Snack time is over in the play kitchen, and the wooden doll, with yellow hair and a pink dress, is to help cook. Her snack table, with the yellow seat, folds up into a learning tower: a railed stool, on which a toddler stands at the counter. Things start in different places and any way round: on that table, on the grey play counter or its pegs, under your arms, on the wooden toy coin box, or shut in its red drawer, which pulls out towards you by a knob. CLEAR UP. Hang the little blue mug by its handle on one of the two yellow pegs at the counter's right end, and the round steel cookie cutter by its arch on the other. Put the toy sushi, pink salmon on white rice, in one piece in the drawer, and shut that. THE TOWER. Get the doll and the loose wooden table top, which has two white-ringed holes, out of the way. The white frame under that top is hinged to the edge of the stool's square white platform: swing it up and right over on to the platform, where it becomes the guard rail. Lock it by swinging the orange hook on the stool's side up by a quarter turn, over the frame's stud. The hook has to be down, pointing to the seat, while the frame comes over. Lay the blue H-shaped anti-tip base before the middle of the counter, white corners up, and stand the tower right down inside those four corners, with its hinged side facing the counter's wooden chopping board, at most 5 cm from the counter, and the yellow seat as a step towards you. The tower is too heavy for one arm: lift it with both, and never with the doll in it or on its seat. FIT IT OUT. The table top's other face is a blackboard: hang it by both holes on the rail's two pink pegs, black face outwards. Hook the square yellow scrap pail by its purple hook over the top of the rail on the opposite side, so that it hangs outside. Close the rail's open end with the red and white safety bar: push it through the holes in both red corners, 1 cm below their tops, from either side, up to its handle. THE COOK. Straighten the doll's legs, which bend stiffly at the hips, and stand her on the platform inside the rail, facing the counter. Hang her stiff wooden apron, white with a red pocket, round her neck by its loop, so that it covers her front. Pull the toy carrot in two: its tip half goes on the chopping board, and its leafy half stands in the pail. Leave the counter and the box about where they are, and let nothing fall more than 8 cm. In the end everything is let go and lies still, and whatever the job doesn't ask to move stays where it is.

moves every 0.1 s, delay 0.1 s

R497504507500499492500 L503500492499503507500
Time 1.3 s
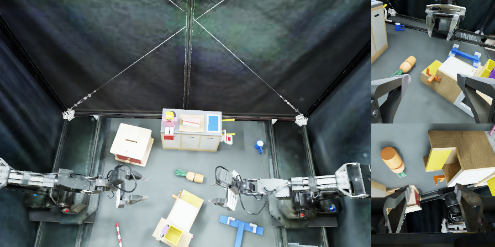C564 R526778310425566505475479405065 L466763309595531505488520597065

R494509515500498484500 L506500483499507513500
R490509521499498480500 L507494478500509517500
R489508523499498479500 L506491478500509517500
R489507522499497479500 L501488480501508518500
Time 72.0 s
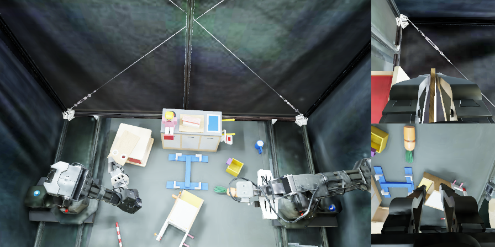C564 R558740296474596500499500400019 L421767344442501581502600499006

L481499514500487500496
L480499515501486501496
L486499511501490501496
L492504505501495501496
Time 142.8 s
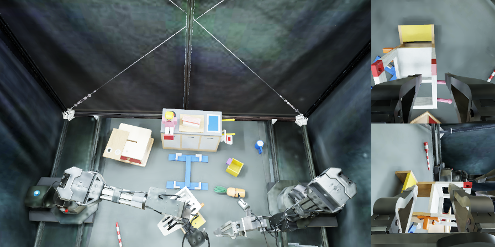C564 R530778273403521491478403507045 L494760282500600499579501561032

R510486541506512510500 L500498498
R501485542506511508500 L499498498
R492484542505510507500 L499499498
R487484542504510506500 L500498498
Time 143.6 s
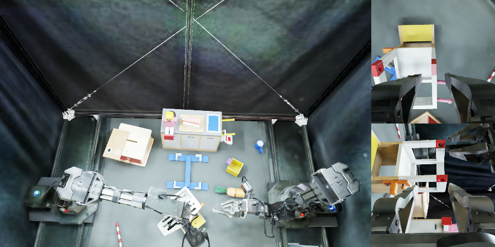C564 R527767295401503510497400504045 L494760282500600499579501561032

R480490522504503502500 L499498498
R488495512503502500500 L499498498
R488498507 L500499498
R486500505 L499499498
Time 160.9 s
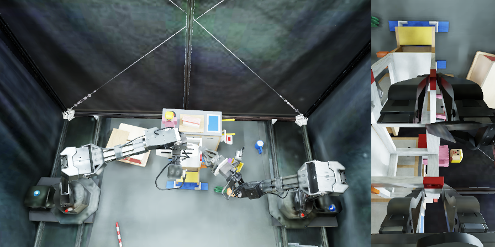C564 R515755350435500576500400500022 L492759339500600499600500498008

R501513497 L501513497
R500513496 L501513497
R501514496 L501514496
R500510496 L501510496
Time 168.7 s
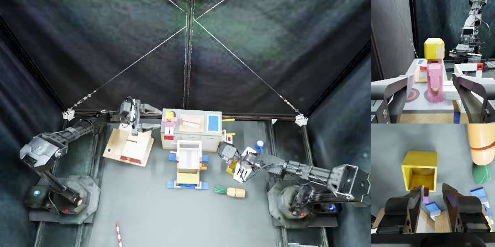C564 R556792340475595516453503412026 L476746376600498497503497600052

R505507492496504499500 L500510496498502501500
R504506491496504499500 L500510496498502502500
R505507491495504499500 L500509496498502501500
R505507492496504499500 L499509495497501501500
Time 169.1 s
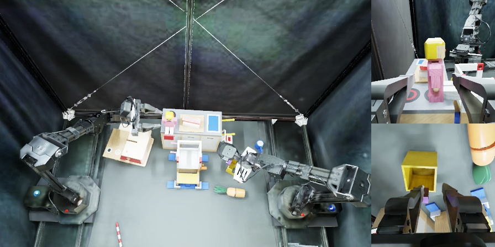C564 R556792340475595516453503412026 L477747376600498497503497600052

R505506492496504499500 L499510495497501501500
R505507492496504498500 L499510495497502501500
R505506492496504499500 L499510495497502502500
R505506492496504499500 L499510495497501501500
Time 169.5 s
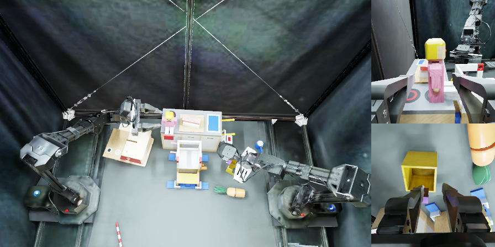C564 R556792340475596516453503412026 L477746376600498497503497600052

R505506492496505499500 L499509496497501501500
R505506492496504499500 L499510495497501501500
R504506492496504499500 L499510495497501501500
R505506492496505499500 L499511495497502502500
R503513491495505499500 L499511495497502502500
R502518491495505499500 L499510495497501501500
R503521491494505499500 L499510495497501501500
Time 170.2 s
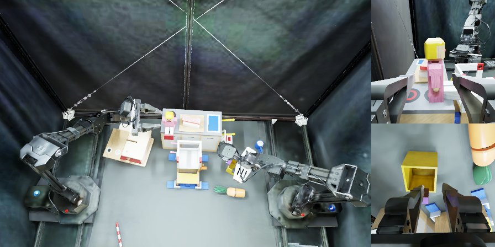C564 R556793340475596516453503412026 L477747376600498497503497600052

R503516491495505499500 L499510495497501501500
R504514491495505499500 L499510495497502502500
R504514492495505499500 L499510495497502502500
R505515491495506499500 L499510495497501501500
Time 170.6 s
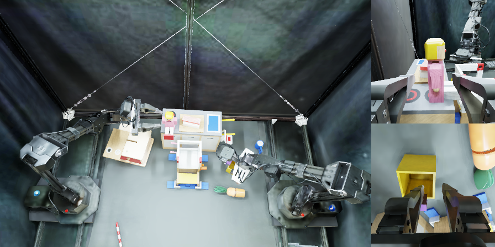C564 R555797340476596515453502412026 L477747376600498497503497600052

R505515492495506499500 L499510495497501501500
R505514492495505499500 L499509495497501501500
R504514491495505499500 L499510495497502502500
R505511492496506499500 L499510495497501501500
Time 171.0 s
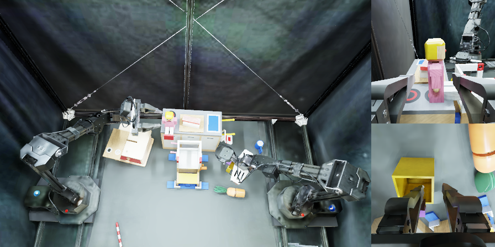C564 R555800339476596514452500412026 L477746376600498497503497600052

R506508493496505499500 L499510495497501501500
R506506492496505499500 L499510495497501501500
R507506492496505498500 L499510494497502502500
R506506492496504499500 L499510495497501502500
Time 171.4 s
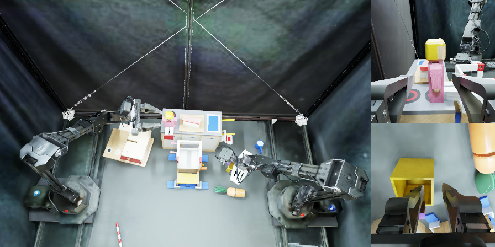C564 R554801339476596514451500413026 L477746377600498497502497600052

R506506492496505499500 L499510495497501502500
R506506492496505499500 L499510495497502501500
R506505493497505499500 L499509494497502501500
R506505492497505499500 L499510494497502501500
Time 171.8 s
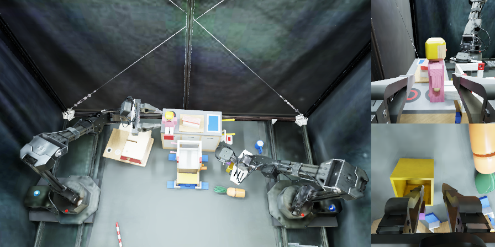C564 R554801339476596514452500412026 L477747377600498498502497600052

R506506491496505499500 L499510494497502501500
R505505492496505499500 L499510495496501501500
R506505492496504499500 L499510495497501501500
R506505492496504499500 L499510495497502501500
R505505492496505499500 L499510495497502501500
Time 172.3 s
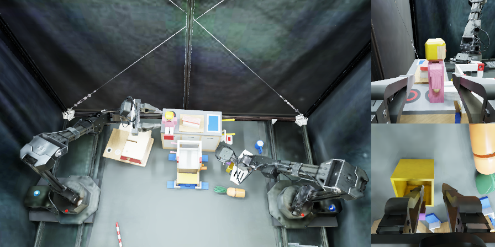C564 R555801340476596514451501413026 L477746377600498497502497600052

R506505493496505499500 L499511495497502502500
R506505493496505499500 L499510495497501502500
R506506492496505499500 L499510495497501501500
R507506491496505498500 L499510495497501501500
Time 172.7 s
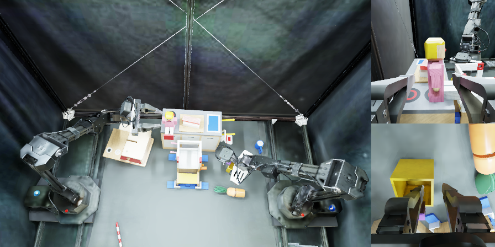C564 R555801339476596514451500413026 L477747377600498497503497600052

R509507490495506498500 L499509494497502501500
R508507491495506498500 L499509494497502501500
R508507491496505498500 L499509495497502501500
R507506492496505499500 L499510495497501501500
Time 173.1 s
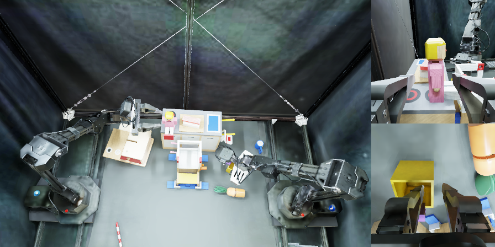C564 R555801339476596513451500413026 L477747377600498497503497600052

R506505492496505499500 L499510495497501501500
R506505492496505499500 L499509495497502501500
R506505492496505499500 L499510495497501502500
R506505492496505499500 L499510494497502502500
R506505492496505499500 L499510494497502502500
R506505492496505499500 L499510495497501501500
R506506492496505499500 L499509495497501501500
R506505492496505499500 L499509495497501501500
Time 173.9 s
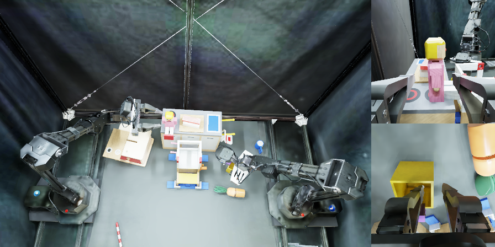C564 R555801339477596513451500413026 L477747377600498497503497600052

R506505492496505499500 L499510495497502501500
R506505492496505499500 L499510495497502501500
R507505492496505499474 L499510494497502501500
R506505492496505499474 L499509495497501502500
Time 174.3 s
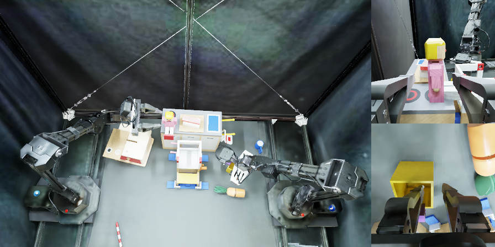C564 R555801339477596513451500413019 L477746376600498497503497600052

R505504494497504499487 L499510495497501502500
R504504495498504499500 L499511495497501502500
R504504495498504499500 L499508494497502501500
R504503495497503499500 L499509494497502501500
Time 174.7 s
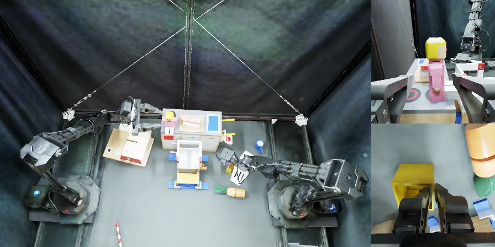C564 R556802338477597513449499414003 L477747377600498498502497600052

R504504494497503499498 L499509494497502501500
R504503495497503499498 L499509494497502501500
R504503495498503499498 L499509494497502501500
R504503495498503500498 L499509494497502501500
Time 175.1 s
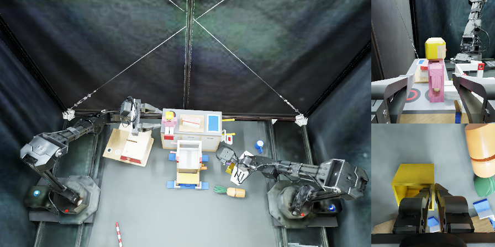C564 R556802338477597513449499414003 L477747377600498497503497600052

R504503495497503499498 L499510495497501501500
R504504495497503499498 L499510495497501501500
R504504495497503499498 L499510494497502502500
R504504495497503499498 L499510494497502502500
R504504495498503499498 L499510494497502502500
R504504495498504499498 L499509495497501501500
R504504495497503499498 L499510495496501501500
R503504495497503500498 L499509496497501501500
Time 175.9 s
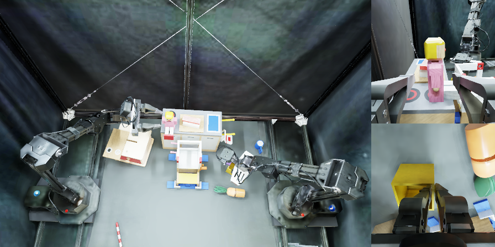C564 R556802338477597513449499414003 L477747376600498497503496600052

R503503495498503500498 L499509495497501501500
R504504495498503499498 L499509495497501501500
R504504495498503499498 L499509495497501501500
R504491495497503499498 L499510494497502502500
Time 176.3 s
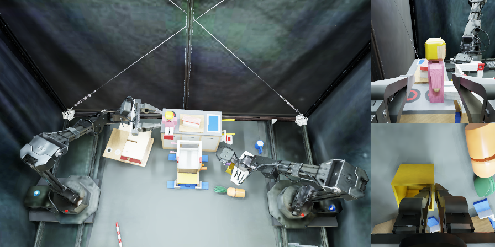C564 R556802338477597513449499414003 L477746377600498497502497600052

R504478495497503499498 L499510495497501502500
R493460501500497501498 L499510495497501501500
R483450507502492502498 L499510495497502501500
R473444507501486502498 L499509494497502501500
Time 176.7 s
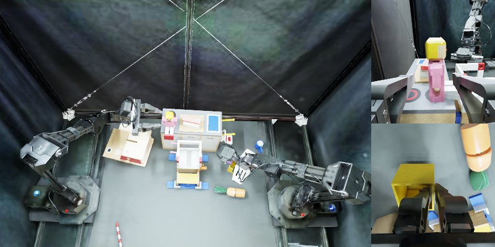C564 R556795338478597512451500413003 L477747377600498498502497600052

R469441506500483501498 L499509494497502501500
R466440504498481501498 L499510495497501501500
R465439504498481501498 L499509494497502501500
R464443503498481501498 L499509495497501501500
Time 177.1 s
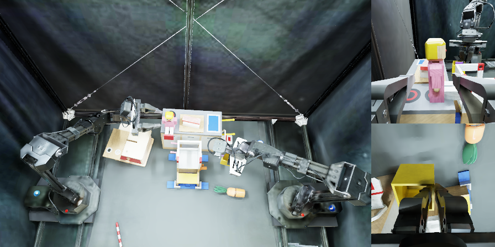C564 R545773342475597508476502403003 L477746377600498497502497600052

R463446502497482501498 L499510494497502502500
R469466499497489501498 L499510495497501502500
R478484496498496501498 L499510494497502501500
R484496495 L499509494497502501500
